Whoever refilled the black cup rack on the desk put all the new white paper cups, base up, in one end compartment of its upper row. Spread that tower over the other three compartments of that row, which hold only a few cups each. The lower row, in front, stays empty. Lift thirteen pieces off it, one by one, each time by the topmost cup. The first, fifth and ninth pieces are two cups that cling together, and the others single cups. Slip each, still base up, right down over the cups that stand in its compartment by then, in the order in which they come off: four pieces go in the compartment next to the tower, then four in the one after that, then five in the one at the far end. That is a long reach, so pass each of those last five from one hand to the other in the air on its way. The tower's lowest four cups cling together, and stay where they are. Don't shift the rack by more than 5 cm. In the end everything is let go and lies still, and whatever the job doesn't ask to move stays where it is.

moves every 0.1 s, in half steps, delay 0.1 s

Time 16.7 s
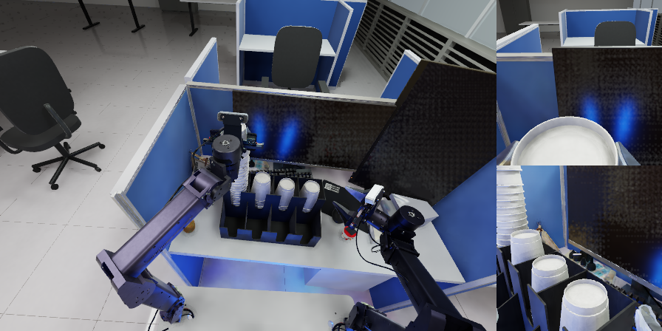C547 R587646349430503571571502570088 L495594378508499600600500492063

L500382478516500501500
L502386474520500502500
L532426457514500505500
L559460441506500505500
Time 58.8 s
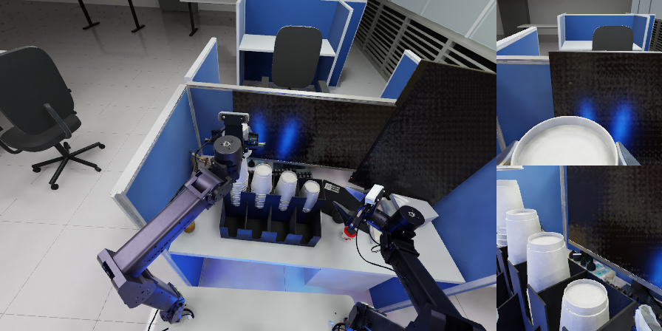C547 R587646349430503571571502570088 L498594378508498600600499492063

L609508479495500506500
L624518475496498504500
L629538481
L628554489
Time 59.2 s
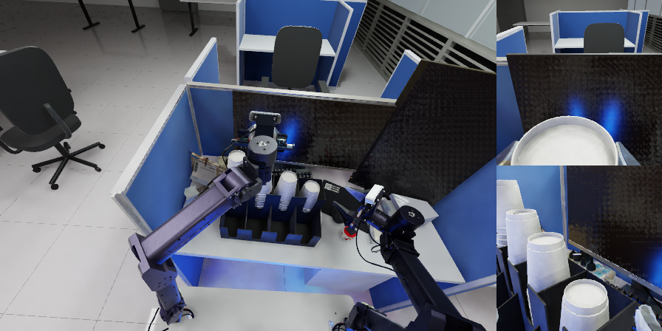C547 R587646349430503571571502570088 L522597373510500600599501490063

L620564498
L614566500
L576574502
L540584503
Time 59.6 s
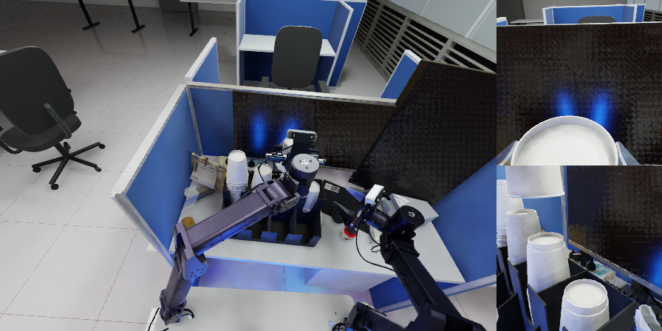C547 R587646349430503571571502570088 L545612373510501599599503490063

L506560505
L492538505500498496500
L490512501
L492496499
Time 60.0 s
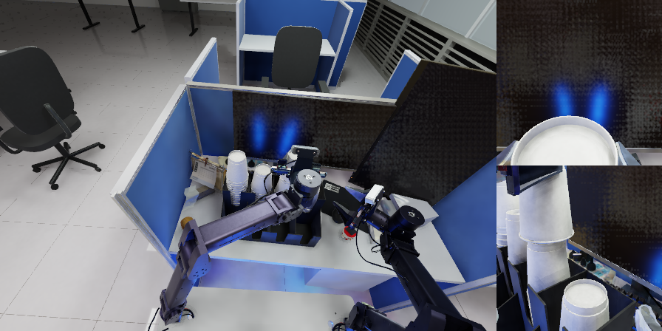C547 R587646349430503571571502570088 L546623374508502600600503491063

L494490497
L496492496
L498494496
L496494498
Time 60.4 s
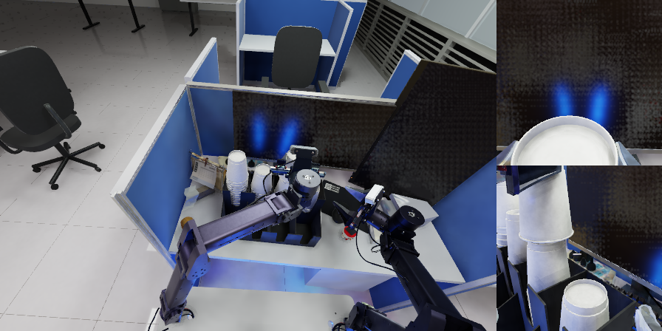C547 R587646349430503571571502570088 L545622374508502600600502492063

L496494498
hold
hold
hold
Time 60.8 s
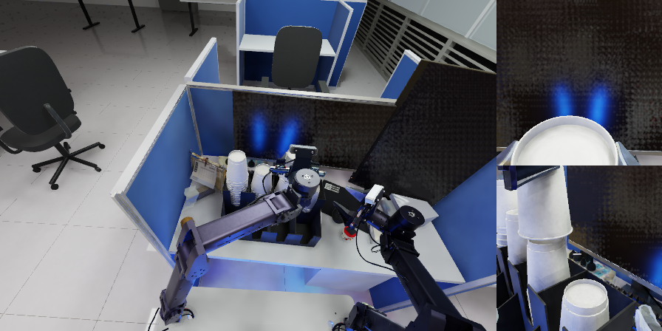C547 R587646349430503571571502570088 L545621374508501600600502492063

hold
L500516500
L502528500
L502550502
L502562502
L502570500
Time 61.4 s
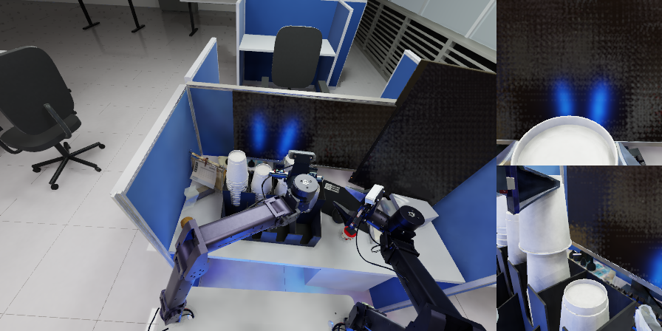C547 R587646349430503571571502570088 L545631373509503600600503491063

L502568500500498496500
L502562502
L502562504
L502550504
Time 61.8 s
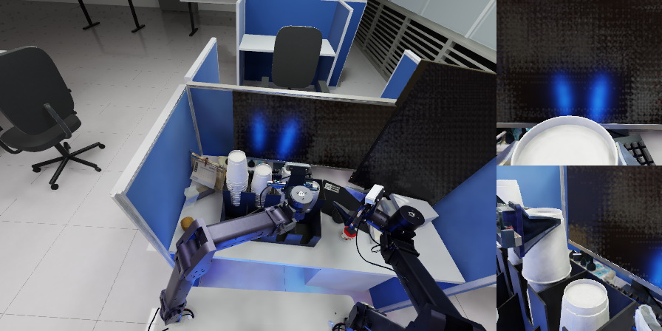C547 R587646349430503571571502570088 L545643373508503600600502491063

L500532504
L500514502502500498516
L500510502500500500516
L501502484500500500511
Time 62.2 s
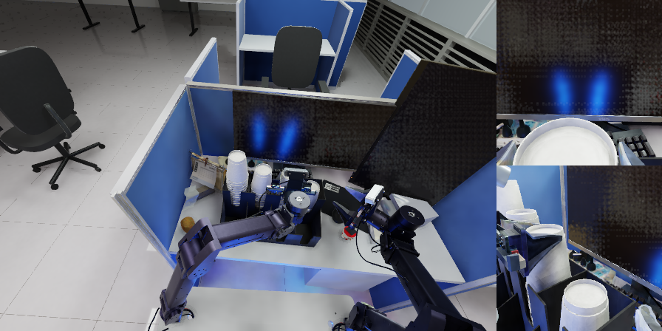C547 R587646349430503571571502570088 L545647373508502600600501492076

L499496464
L490482427
L481468397
L445462420
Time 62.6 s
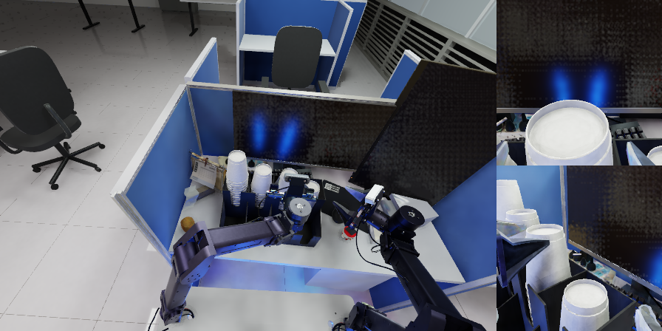C547 R587646349430503571571502570088 L544644361510502599600502490078

L412466457
L379470498502496502505
L369472513502496502505
L367470519502498504505
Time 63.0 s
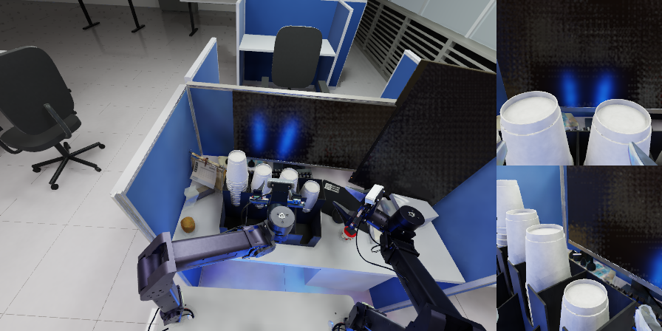C547 R587646349430503571571502570088 L522637357507501600600500493082

L371470517
L387478516499502506500
L403484514499504506500
L439494511499504506500
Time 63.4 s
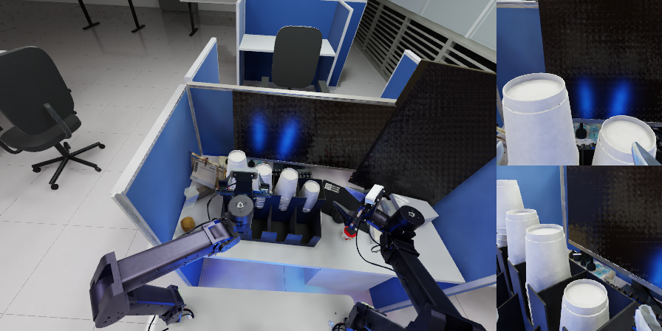C547 R587646349430503571571502570088 L498630360507500600600499493085

L464500507499504506500
L488508505497502506500
L498508504
L504506504
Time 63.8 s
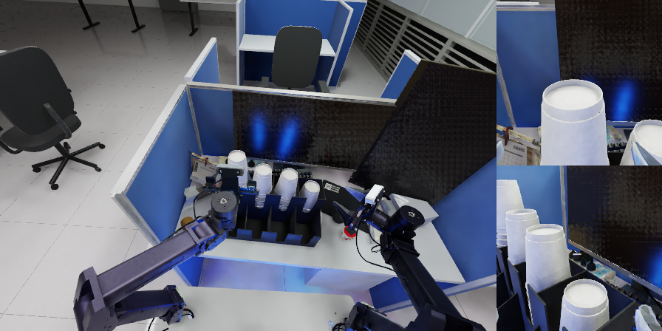C547 R587646349430503571571502570088 L493629360508500600600501492085

L502504504
L502504504
L504504504
L504502502
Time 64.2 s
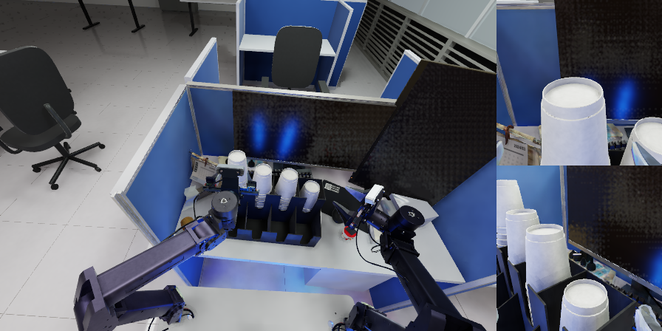C547 R587646349430503571571502570088 L493629361508501600600501492085

hold
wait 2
L501500514
L502500526
L504498552
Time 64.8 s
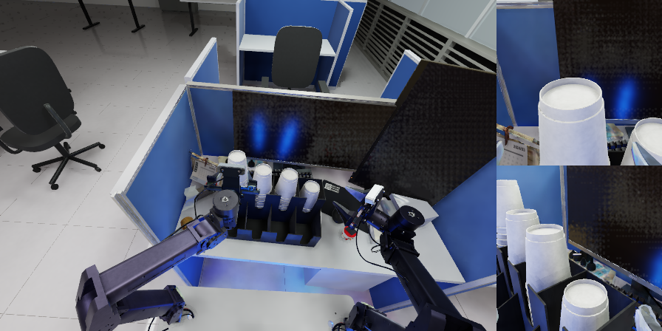C547 R587646349430503571571502570088 L494630363507502600600502493085

L506494570
L508494568502502498495
L507492558504504498495
L505492538504502498495
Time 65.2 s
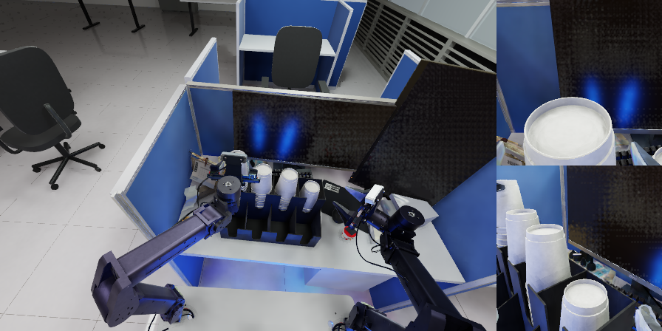C547 R587646349430503571571502570088 L495630376508502600600503492081

L504492524
L503492510502500498478
L500492504502502498479
L498494500502500498488
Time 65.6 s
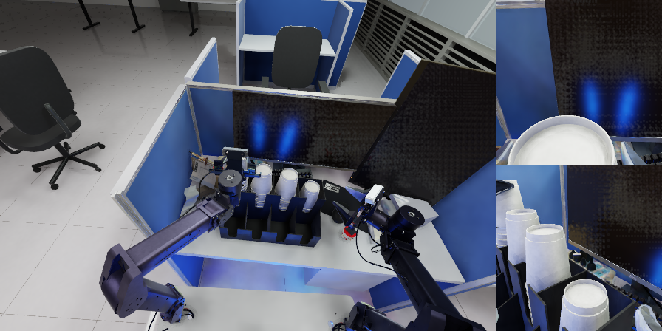C547 R587646349430503571571502570088 L495630379508502600600502492063

L500498500502500498495
L500496500502500498495
L498496500502500498495
L500482498502500498505
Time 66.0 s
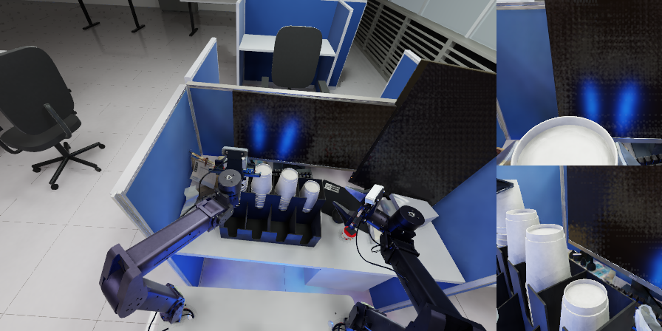C547 R587646349430503571571502570088 L495629379508501600600502492063

L500466496
L499426494
L497398494
L499382494
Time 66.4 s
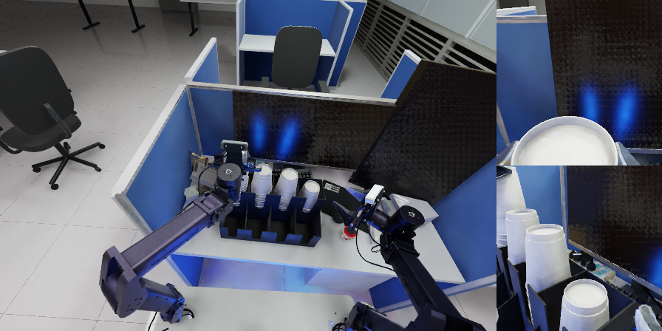C547 R587646349430503571571502570088 L495615378508499600600500492063

L502392498
L534434493492500505500
L561466487492500505500
L599498480494500504500
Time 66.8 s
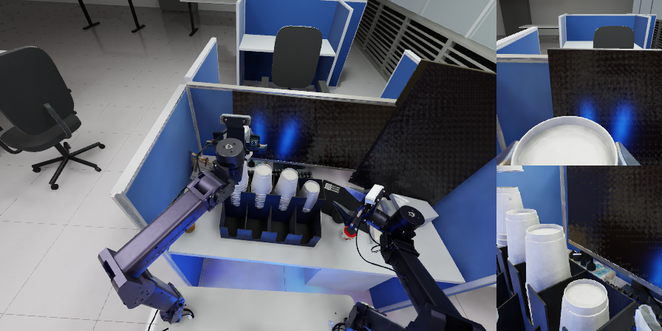C547 R587646349430503571571502570088 L501597377509499600600500491063

L615510478496498504500
L625524481
L623534487
L620542494
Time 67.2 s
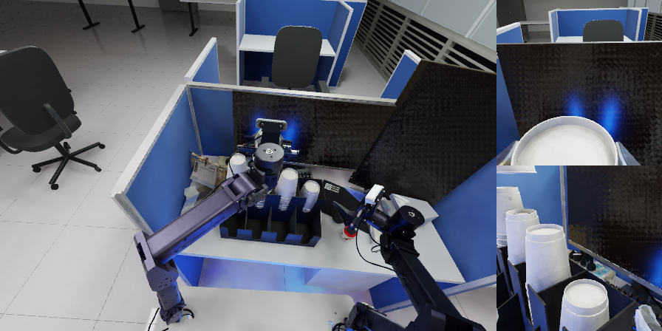C547 R587646349430503571571502570088 L526602373509501600600502491063

L618544496
L588552500
L558562503
L521548506500496498500
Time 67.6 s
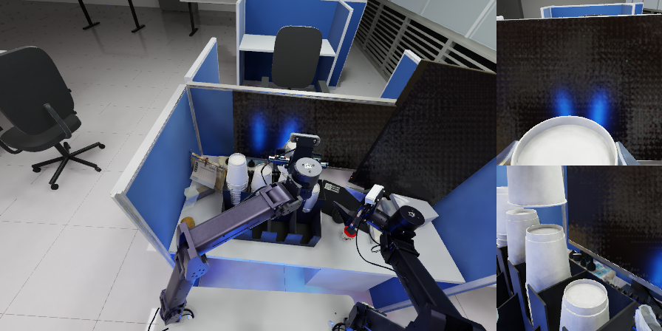C547 R587646349430503571571502570088 L545613373510501599599503490063

L501534506
L494514503
L494500501
L492492499
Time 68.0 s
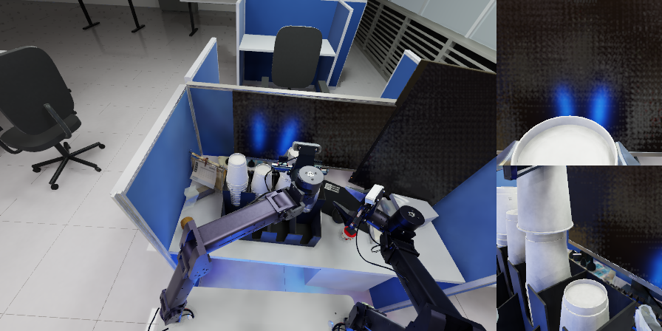C547 R587646349430503571571502570088 L546618374508501600600504492063

L492492499
L492492499
L494492499
L494496501
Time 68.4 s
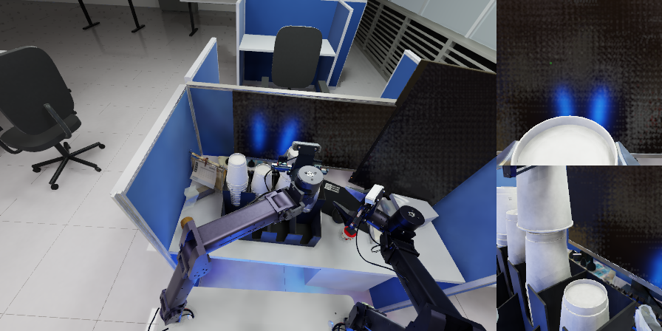C547 R587646349430503571571502570088 L546618373508501600600503492063

L498498500
hold
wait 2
L500512500
L500526500
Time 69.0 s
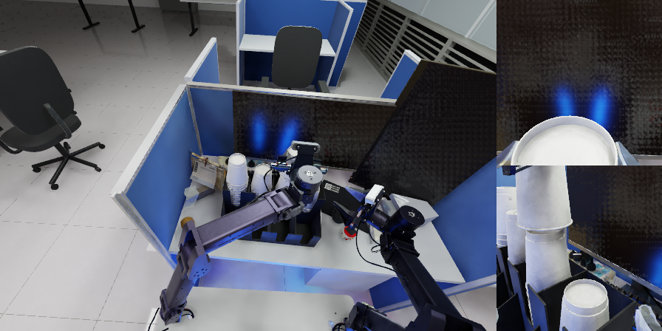C547 R587646349430503571571502570088 L545618373508501600600503492063

L502552500500502498500
L502568502
L504572502
L504570502
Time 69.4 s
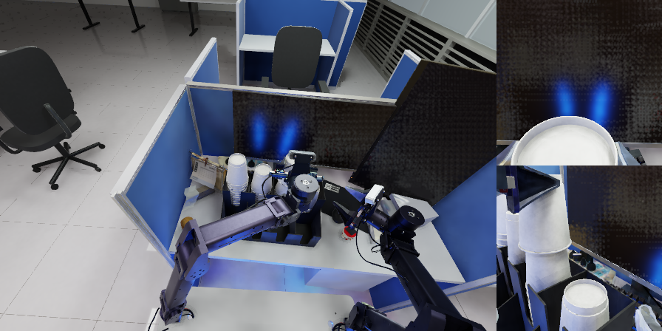C547 R587646349430503571571502570088 L545631373508502600600503492063

L504564500
L502560502
L504544504
L506532503
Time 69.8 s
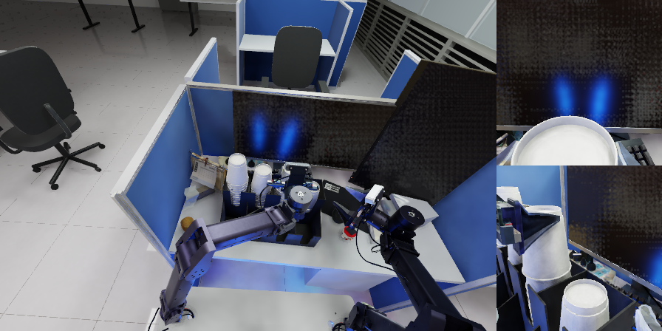C547 R587646349430503571571502570088 L545641373508501600600502492063

L506520501498500500516
L504516502498500500516
L503512484498500502511
L501508466
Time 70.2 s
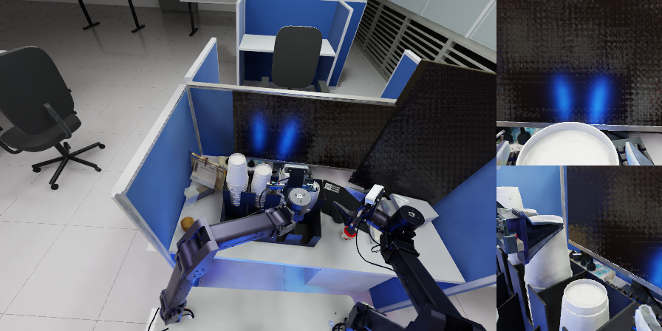C547 R587646349430503571571502570088 L544642373507501600600501493078

L494498430
L488486403500502500500
L457484419500510500500
L430488452500516500500
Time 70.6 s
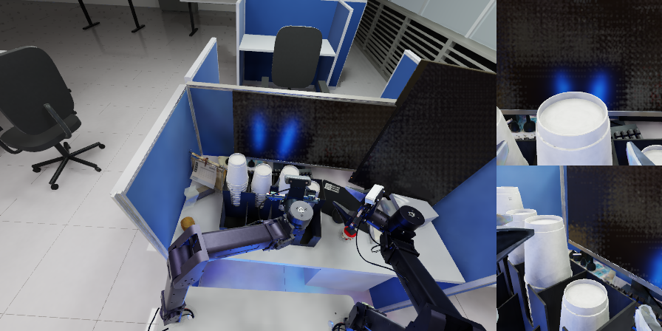C547 R587646349430503571571502570088 L541641357511502599599502489078

L399488495502524500500
L387488512502534500500
L381490520502538502506
L385492518500540502506
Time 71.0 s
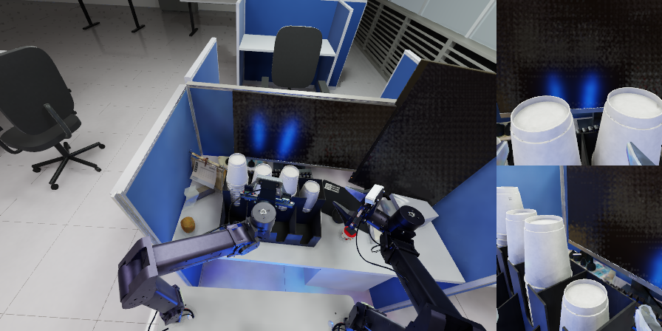C547 R587646349430503571571502570088 L517636359526500596596499474080

L391500517498542504505
L393502517499542506500
L411506512499538506500
L426508508496534504500
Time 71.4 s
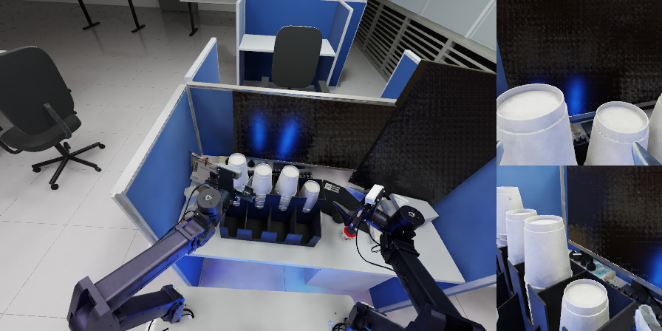C547 R587646349430503571571502570088 L493633363546498589589499454085

L454512504496526504500
L474512502496520504500
L494512499496512502500
L502510500496506502500
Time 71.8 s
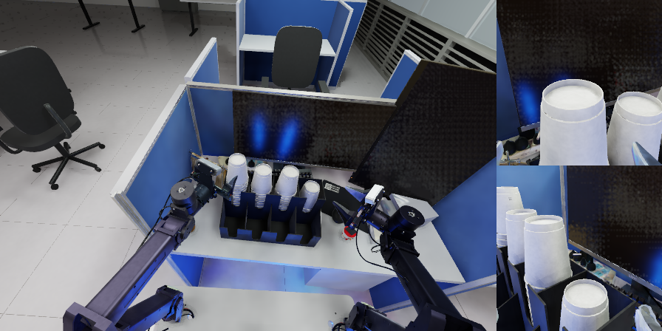C547 R587646349430503571571502570088 L486634364556500583583499444085

L506508499
L504508502
L504508502
L504508502
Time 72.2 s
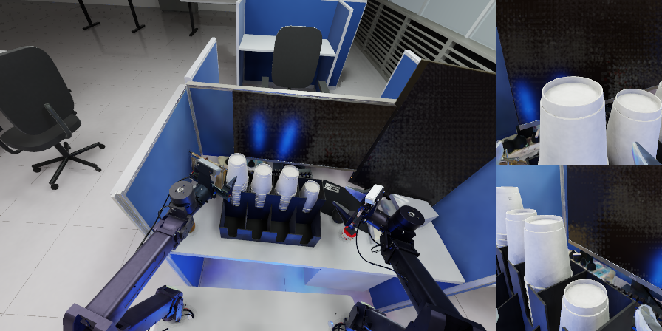C547 R587646349430503571571502570088 L486634364556500583583499444085

L502506502
L502504502
hold
hold
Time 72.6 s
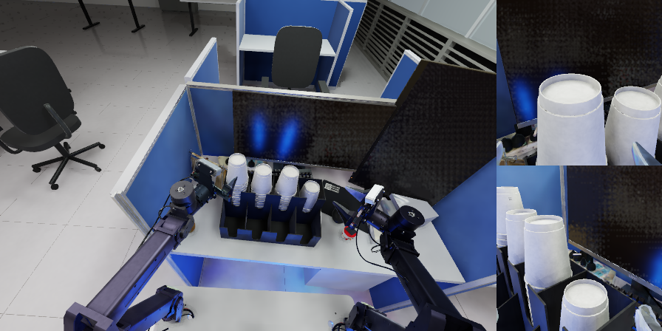C547 R587646349430503571571502570088 L486635364557501582582499443085

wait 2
L507504511
L514510523
L530518544
L539520559
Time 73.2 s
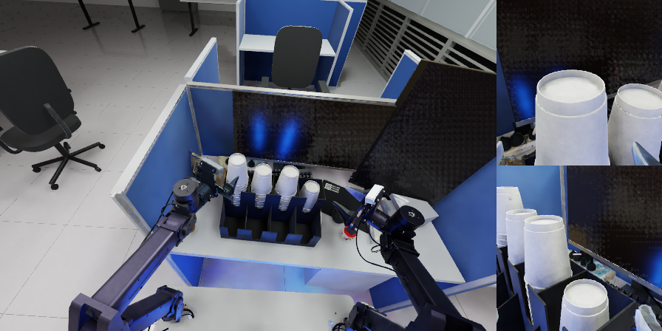C547 R587646349430503571571502570088 L489638368557503582582499443085

L537518559
L530512550
L521502532
L514498521
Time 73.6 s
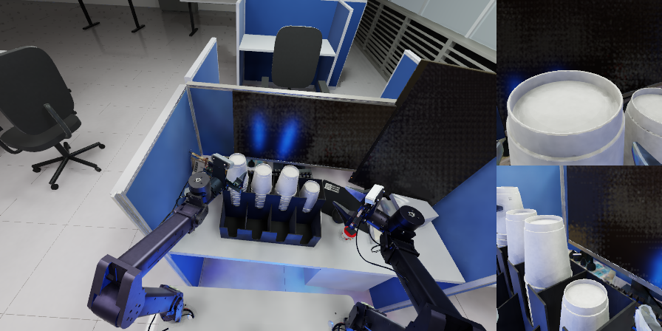C547 R587646349430503571571502570088 L496643378557503582582499443085

R490492501 L505494510504498500480
R480482502498500496500 L500494504504498500480
R458458508495498492500 L498478498502498498488
R443446511491498489500 L498464496502500498493
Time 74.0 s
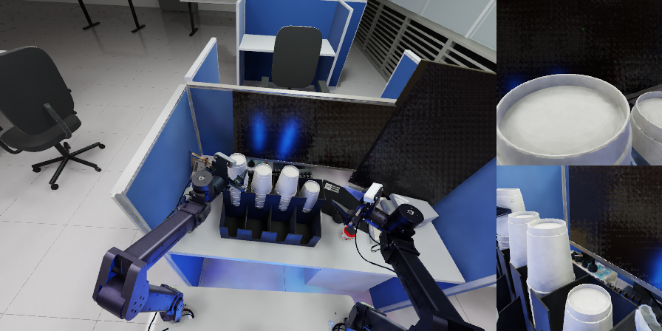C547 R583642350429505570570501571088 L497642379557503582582499443073

R429438512487496487500 L497424494502500498493
R425436514485498487500 L497396494502500500493
R423436515483498485500 L499380494
R423438515483498485500 L503384494
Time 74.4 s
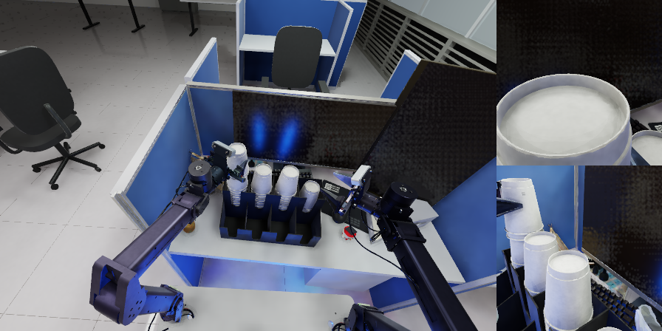C547 R568627353427515567568500574088 L496623379557500582582500443073

R423440515483498485500 L533424485496512500490
R425440514483498485500 L560464479496522502490
R427440514485498483500 L604506467494540503490
R429442512485498485500 L625518457498548502504
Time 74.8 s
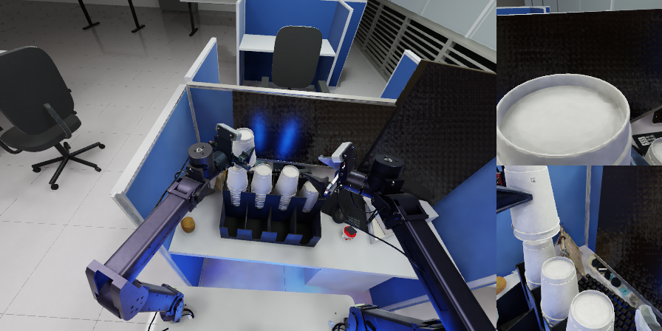C547 R552612356427527563565500576088 L507613376567501574574500433072

R441454509487498487500 L623518455500548500500
R452466506487498489500 L607510461502542500490
R470482505489500491500 L572498472504530498490
R480490502492500495500 L547494482504520498504
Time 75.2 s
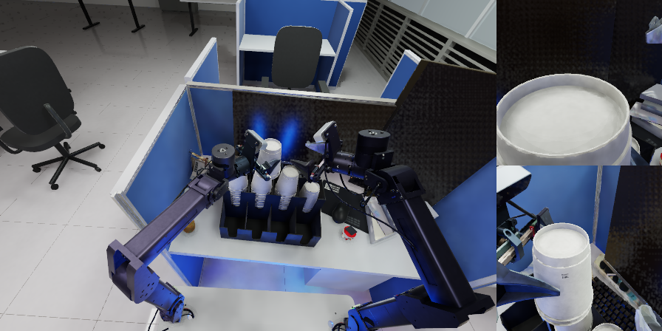C547 R542604358428535559564500577088 L528617368585504552552499415072

R492498499 L521492490504510498500
L506490496504502498490
L502490498
L502490498504500498504
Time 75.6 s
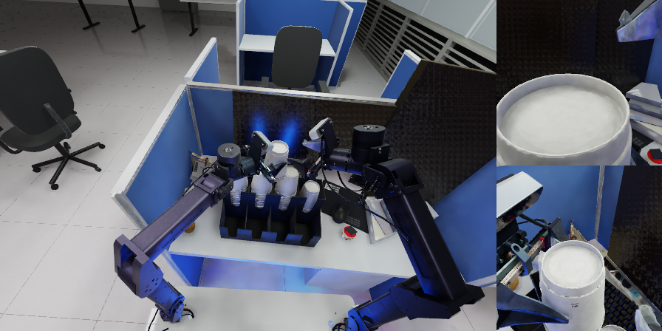C547 R541603358428537559564501577088 L531617367587503549549499413072

L500492498
L500492500504500498490
L500494500
L500498498500500500504
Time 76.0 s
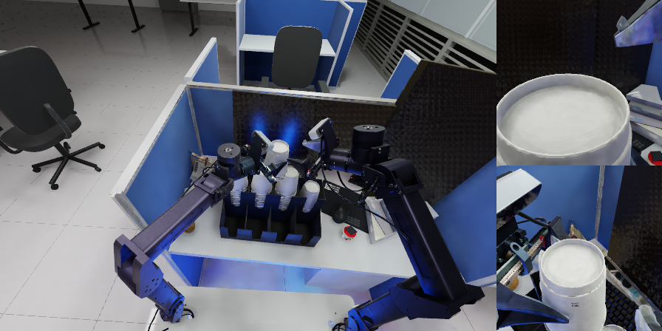C547 R541604358428537559564501577088 L531616367587502549549500413072

hold
L500500500500500500490
hold
L498500500500500500504
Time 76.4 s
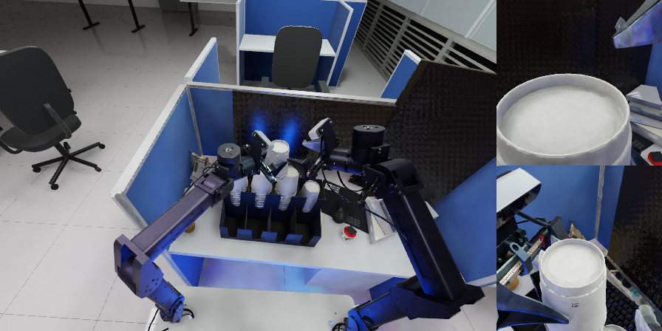C547 R541604358428538559564501577088 L531616367587502549549500413072

R483506513
R468512529502500498500 L500500500500500500490
R450520546502500498494
R442524555502500500494 L500500500500500500504
